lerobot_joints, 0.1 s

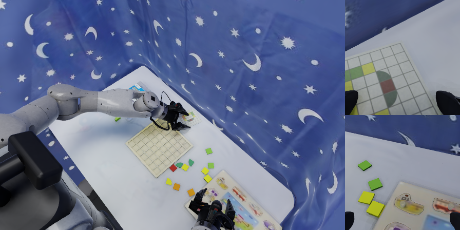R joints -114 -83 124 -134 -10 50 56, 353 -294 143, 78 25 -57, 29 -96 -3, 82. L joints 36 -60 -13 -68 -58 25 -4, 582 29 11, 54 -51 -67, -69 -73 -1, 67. Camera 126 -304 984, 38 36 -85, 68 -73 0
{"right_j1.pos": -114.1, "right_j2.pos": -82.7, "right_j3.pos": 124.3, "right_j4.pos": -134.1, "right_j5.pos": -9.6, "right_j6.pos": 49.5, "right_j7.pos": 56.4, "right_grip.pos": 100, "left_j1.pos": 36.4, "left_j2.pos": -60.3, "left_j3.pos": -13.2, "left_j4.pos": -67.9, "left_j5.pos": -58.1, "left_j6.pos": 24.8, "left_j7.pos": -3.8, "left_grip.pos": 82}

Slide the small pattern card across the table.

{"right_j1.pos": -114.1, "right_j2.pos": -82.7, "right_j3.pos": 124.3, "right_j4.pos": -134.1, "right_j5.pos": -9.6, "right_j6.pos": 49.5, "right_j7.pos": 56.4, "right_grip.pos": 100, "left_j1.pos": 35.3, "left_j2.pos": -60.7, "left_j3.pos": -11.8, "left_j4.pos": -66.0, "left_j5.pos": -56.9, "left_j6.pos": 23.9, "left_j7.pos": -8.0, "left_grip.pos": 81}
